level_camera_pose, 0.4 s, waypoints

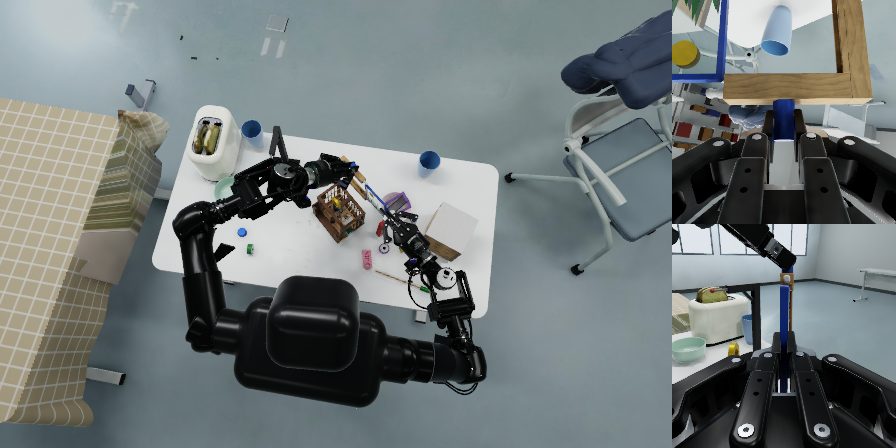R 134 1167 381, -63 -1 78, 78 -3 63, 7. L 40 1108 496, 72 56 41, -59 19 79, 17. Camera 1444, -1 96 28, 100 1 0
R533792345437499578578497563007 L510777374572556541441519579017

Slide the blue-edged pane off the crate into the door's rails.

R532792348437499578578496563000 L510777374572556541441519579003
